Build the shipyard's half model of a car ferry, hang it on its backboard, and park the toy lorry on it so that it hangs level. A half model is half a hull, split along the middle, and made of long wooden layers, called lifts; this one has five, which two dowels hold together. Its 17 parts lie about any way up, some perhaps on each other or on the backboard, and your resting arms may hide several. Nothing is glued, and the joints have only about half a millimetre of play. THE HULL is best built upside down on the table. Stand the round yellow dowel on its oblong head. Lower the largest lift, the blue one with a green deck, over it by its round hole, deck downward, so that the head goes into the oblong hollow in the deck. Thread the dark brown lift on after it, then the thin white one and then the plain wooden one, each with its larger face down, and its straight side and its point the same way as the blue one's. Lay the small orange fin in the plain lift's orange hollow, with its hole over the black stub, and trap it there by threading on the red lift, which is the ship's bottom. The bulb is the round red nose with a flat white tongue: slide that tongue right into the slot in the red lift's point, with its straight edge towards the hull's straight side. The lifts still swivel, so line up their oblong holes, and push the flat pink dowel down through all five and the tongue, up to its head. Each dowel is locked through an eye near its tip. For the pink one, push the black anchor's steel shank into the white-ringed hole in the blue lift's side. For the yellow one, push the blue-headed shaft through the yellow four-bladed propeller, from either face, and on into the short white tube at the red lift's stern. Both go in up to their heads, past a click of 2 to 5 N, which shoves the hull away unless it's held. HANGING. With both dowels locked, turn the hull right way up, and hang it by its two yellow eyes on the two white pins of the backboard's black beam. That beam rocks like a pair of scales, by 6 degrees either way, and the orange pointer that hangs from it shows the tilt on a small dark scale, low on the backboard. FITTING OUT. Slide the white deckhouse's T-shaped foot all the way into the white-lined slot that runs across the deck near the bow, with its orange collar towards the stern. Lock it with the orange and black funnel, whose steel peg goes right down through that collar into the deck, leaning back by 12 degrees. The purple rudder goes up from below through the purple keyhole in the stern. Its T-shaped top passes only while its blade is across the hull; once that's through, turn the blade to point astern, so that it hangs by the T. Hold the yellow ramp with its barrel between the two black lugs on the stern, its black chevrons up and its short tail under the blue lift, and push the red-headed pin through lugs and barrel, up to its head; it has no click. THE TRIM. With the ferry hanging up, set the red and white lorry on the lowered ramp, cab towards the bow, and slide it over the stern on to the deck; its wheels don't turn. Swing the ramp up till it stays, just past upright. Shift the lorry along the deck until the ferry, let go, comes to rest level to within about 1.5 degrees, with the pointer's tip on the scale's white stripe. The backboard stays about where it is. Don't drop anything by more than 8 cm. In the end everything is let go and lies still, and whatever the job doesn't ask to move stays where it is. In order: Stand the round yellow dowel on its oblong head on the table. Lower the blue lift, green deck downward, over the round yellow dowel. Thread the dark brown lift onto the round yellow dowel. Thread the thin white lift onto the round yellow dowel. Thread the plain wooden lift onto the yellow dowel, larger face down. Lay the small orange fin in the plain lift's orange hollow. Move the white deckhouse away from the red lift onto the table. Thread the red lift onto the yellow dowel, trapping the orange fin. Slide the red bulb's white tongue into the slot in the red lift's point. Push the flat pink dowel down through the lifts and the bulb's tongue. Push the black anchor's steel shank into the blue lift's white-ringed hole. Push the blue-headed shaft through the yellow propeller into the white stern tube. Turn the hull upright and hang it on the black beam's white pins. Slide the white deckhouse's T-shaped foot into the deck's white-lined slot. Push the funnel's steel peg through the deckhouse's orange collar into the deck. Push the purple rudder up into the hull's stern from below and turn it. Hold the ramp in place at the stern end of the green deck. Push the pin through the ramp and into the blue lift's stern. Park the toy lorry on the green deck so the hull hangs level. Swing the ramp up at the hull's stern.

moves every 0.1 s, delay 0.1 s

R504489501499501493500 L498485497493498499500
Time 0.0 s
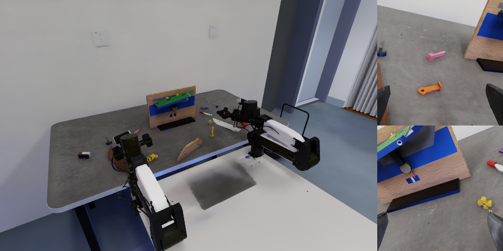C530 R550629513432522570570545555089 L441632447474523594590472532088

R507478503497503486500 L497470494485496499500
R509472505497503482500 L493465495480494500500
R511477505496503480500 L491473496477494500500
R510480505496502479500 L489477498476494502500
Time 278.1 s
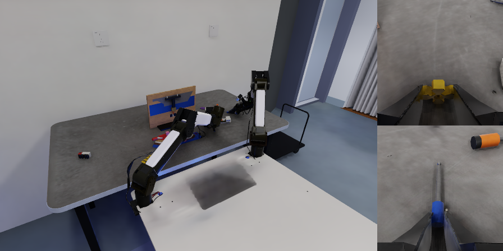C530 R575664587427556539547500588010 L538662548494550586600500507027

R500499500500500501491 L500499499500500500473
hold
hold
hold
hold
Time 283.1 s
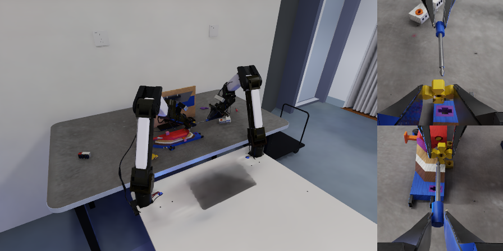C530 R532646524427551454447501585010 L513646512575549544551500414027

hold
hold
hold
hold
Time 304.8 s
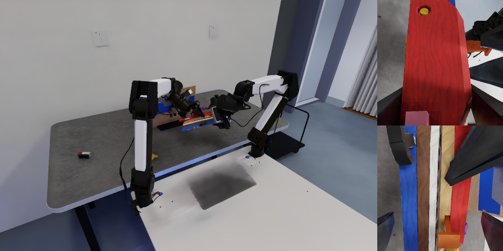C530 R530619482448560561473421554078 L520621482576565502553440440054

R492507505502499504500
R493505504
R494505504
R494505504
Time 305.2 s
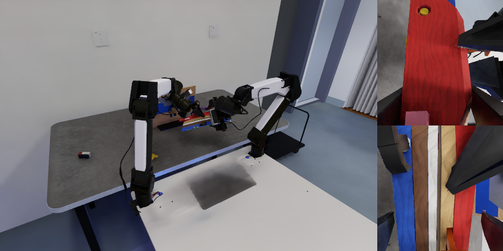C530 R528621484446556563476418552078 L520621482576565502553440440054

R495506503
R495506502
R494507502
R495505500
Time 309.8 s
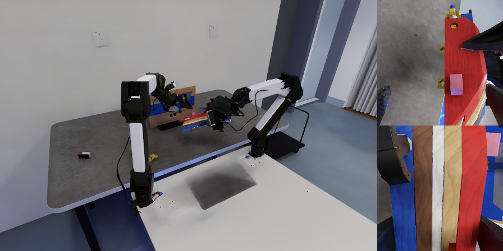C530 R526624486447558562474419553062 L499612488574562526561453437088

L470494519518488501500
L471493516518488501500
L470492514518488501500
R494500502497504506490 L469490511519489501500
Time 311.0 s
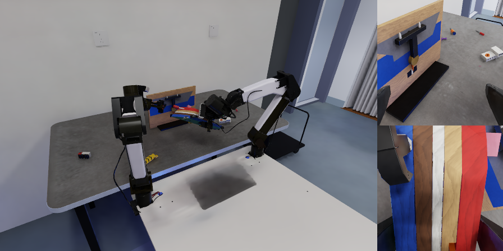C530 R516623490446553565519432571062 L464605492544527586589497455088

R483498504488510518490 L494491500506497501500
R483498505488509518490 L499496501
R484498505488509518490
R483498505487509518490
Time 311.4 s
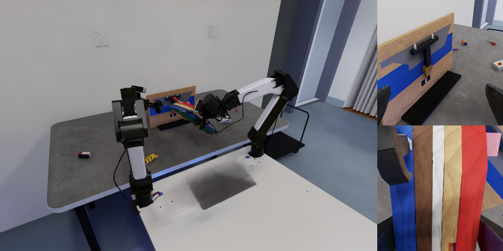C530 R512623493445549567543447573062 L462603492542523588590500457088

R483499505488509518490
R483498506488508519490
R483496507488508519490
R484497507488508519490
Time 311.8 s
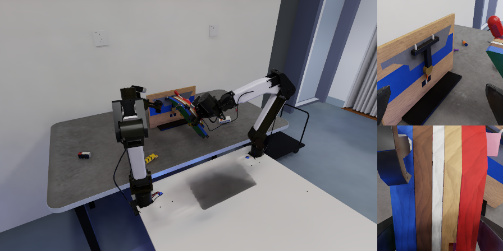C530 R507622497444546569562468572062 L462603492541522588590500457088

R484498507488508519490
R484497507488507520490
R484496507489507520490
R484496507489506520490
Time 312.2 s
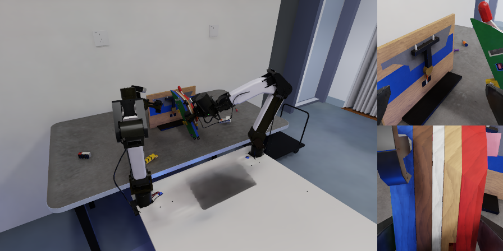C530 R503622501444542571576491565062 L462602492541522588590501457088

R484497508489506520490
R485496509489506520490
R485496509489506520490
R485496509490505520490
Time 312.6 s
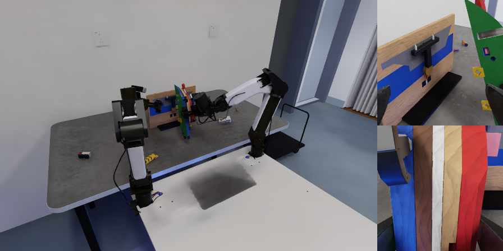C530 R499622505444538574582516554062 L462602492541522588590501457088

R485495509490505521490
R486495509490505521490
R487496510490505521490
R487495510490504521490
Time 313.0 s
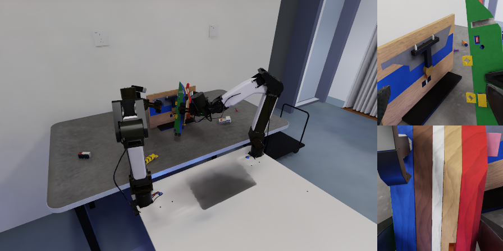C530 R496621510445533577581541541062 L462602492541522588590501457088

R487495510491503521490
R487495510491503521490
R488495511491503521490
R488495511491503521490
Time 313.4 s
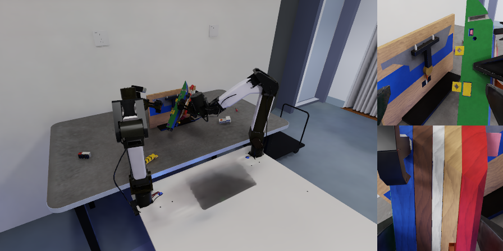C530 R494621516445527579572563528062 L462602492541522588590501457088

R489495511492502522490
R489495511492502522490
R490495511492501522490
R491496511493501521490
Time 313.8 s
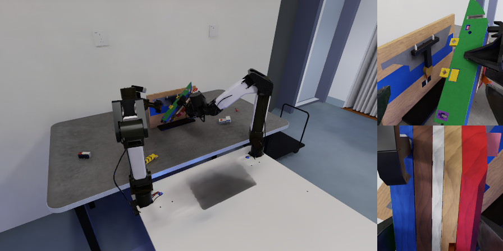C530 R493620522447521582555582514062 L462602492541522588590501457088

R491495511493501522490
R491495511493500522490
R492494511493500522490
R492494511494500522490
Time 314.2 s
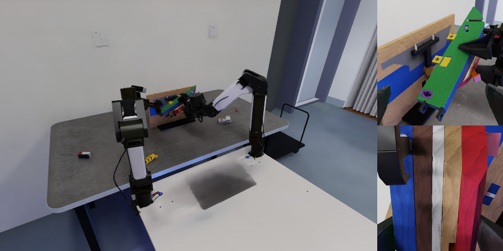C530 R492620528449515585533594503062 L462602492541522588590501457088

R492494512495499522490
R491496513496498520490
R489495513497497516490
R488495511498496512490
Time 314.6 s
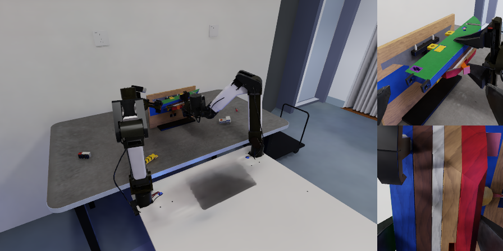C530 R492620534452509587510599495062 L462602492541522588590501457088

R489496505499495508490
R489498502500494504490
R488498502501493502490
R487498502501493501490
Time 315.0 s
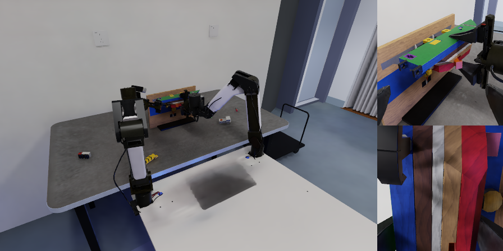C530 R490620537453508588504600493062 L462602492541522588590501457088

R488498502501494501490
R488499503501494500490
R488500502501494500490
R489500500501493500490
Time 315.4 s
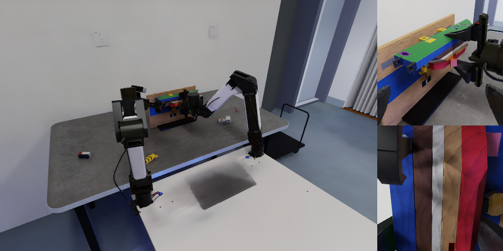C530 R489620540453507588503600493062 L462602492541522588590501457088

R491499497501493500490
R491498496501494500490
R492498496501494500490
R492499496501494500490
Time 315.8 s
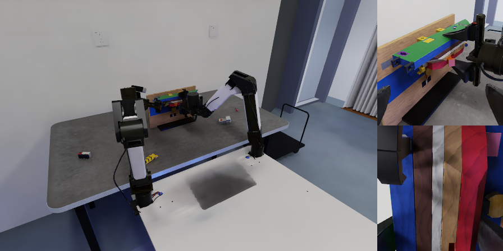C530 R488620541452507588503600493062 L462602492541522588590501457088

R492499495501494500490
R494499496501495500490
R496499498501497499490
hold
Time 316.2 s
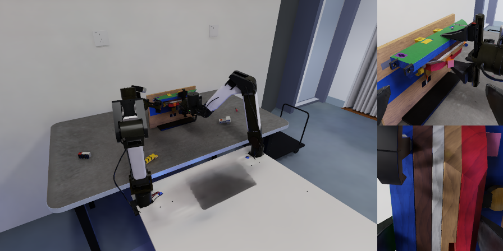C530 R486619540448507585503600494062 L462602492541522588590501457088

hold
hold
hold
R497501504
R495502507
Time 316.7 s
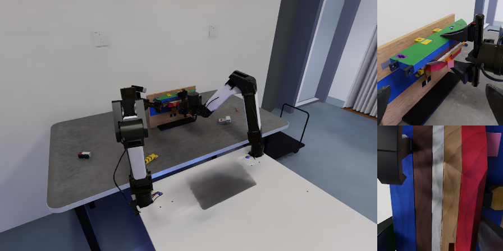C530 R486620540448507585504600494062 L462602492541522588590501457088

R495501506
R497500504
R498500503
R498501502
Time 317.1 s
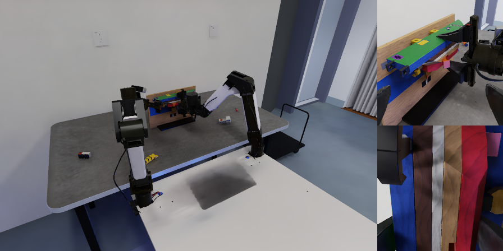C530 R485621542448507585504600494062 L462602492541522588590501457088

R499501501
R499501501
hold
R500500500
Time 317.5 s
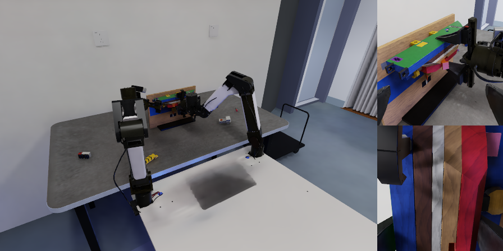C530 R485622542448508585504600494062 L462602492541522588590501457088

R500500500
R500502500
R500504500
R500505500
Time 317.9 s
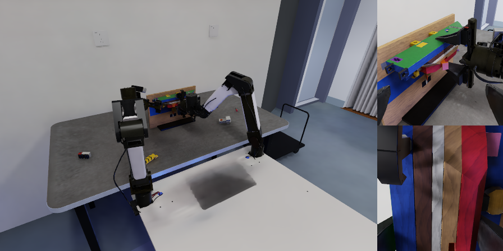C530 R485622542448507585504600494062 L462602492541522588590501457088

R500505500
R500503500
hold
hold
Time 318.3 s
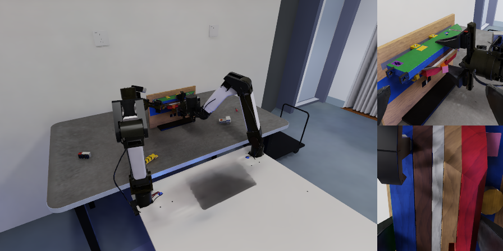C530 R484624542448507585504600494062 L462602492541522588590501457088

hold
hold
hold
R500502500501500500490
R500504500502500501490
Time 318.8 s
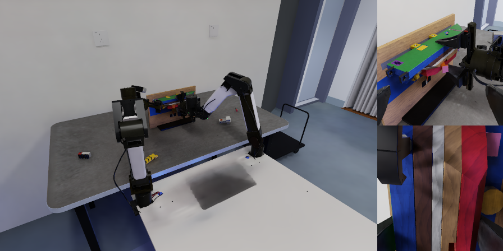C530 R484624542448507585504600494062 L462602492541522588590501457088

R500505501
R500504501502500501490
hold
hold
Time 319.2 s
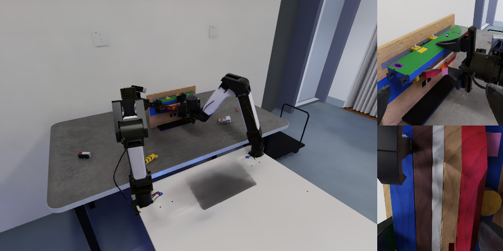C530 R484625542448504585502600497062 L462602492541522588590501457088

hold
hold
R500501500500500500521
R500501500500500500521
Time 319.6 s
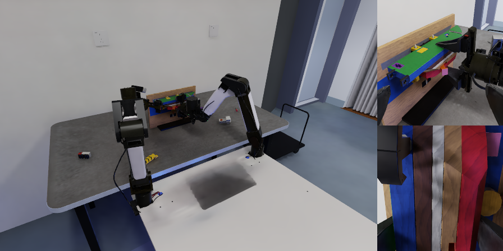C530 R484625542448503585502600497065 L462602492541522588590501457088

R500501500500500500517
R500507500499500497500
R500508500499500497500
R500508499498500497500
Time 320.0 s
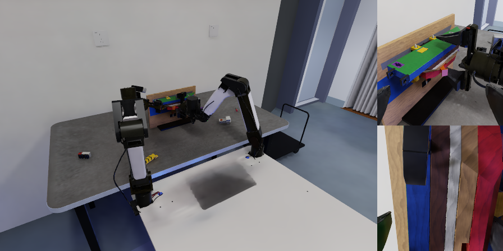C530 R484623542448501585499600498082 L462602492541522588590501457088

R500507500499500497500
R501506500
R501504500
R500504500
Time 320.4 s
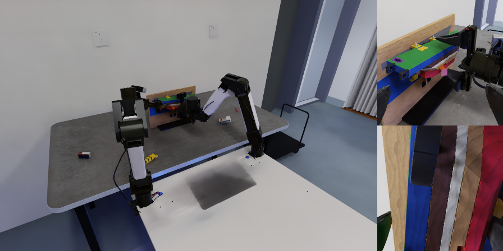C530 R484624543448502585501600498082 L462602492541522588590501457088

R500503500
R500502499
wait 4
R506501490
R512500481
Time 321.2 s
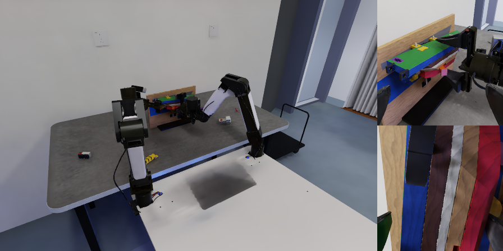C530 R485626541448504585503600497082 L462602492541522588590501457088

R514495476
R515492476
R516492483500500496466
R516490490500500490466
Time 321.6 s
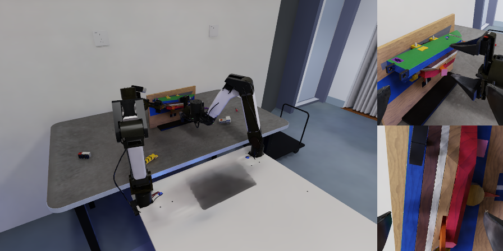C530 R491626532447505585505600497068 L462602492541522588590501457088

R515491499500500484480
R514495505500499480500
R516496507499498478500
R517495506499497478500
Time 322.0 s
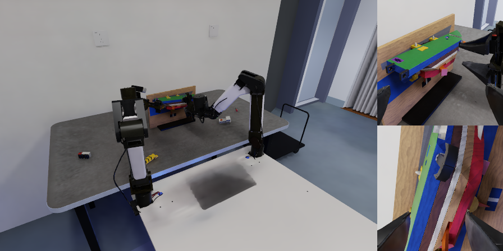C530 R497622533450517585527596497049 L462602492541522588590501457088

R521495503498496478500
R524496501497496478500
R527496499497496479500
R530497497497496479500
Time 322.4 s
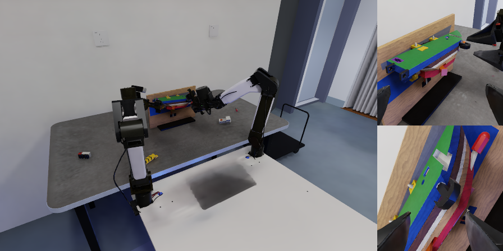C530 R506620534453533582552585496049 L462602492541522588590501457088

R534497494496496479500
R536497492495496479500
R537502493495496479500
R538506495495496479500
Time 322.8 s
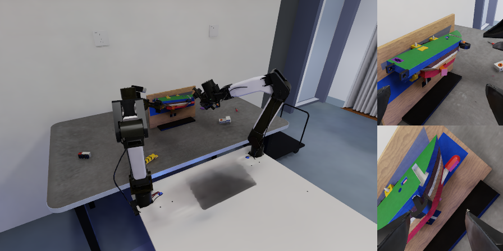C530 R519619532460549578573568495049 L462602492541522588590501457088

R535513503495498479500
R531517510496499480500
R518512508497499488500
R517511509498499489500
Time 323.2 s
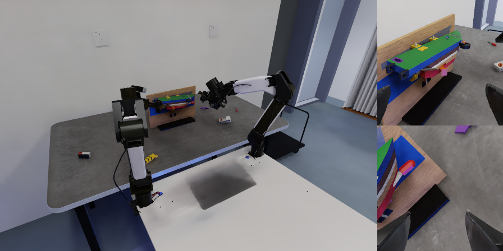C530 R531625534473562574588547492049 L462602492541522588590501457088

R521514512497500487500
R518512510498500489500
R519512509497500489500
R523515511496500487500
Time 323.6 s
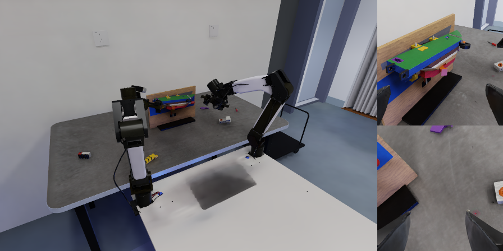C530 R539631538484568571594532491049 L462602492541522588590501457088

R520512509496500489500
R520511507495499490500
R524513508494499488500
R521512507495499490500
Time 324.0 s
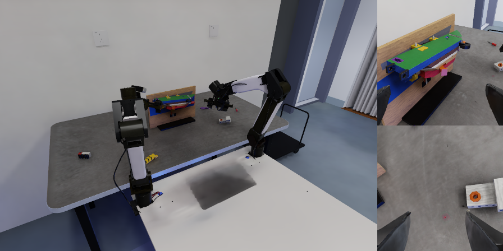C530 R548638541497576565598514489049 L462602492541522588590501457088

R521511505494499490500
R522511504494499491500
R523512504494499491500
R513506503497499495500
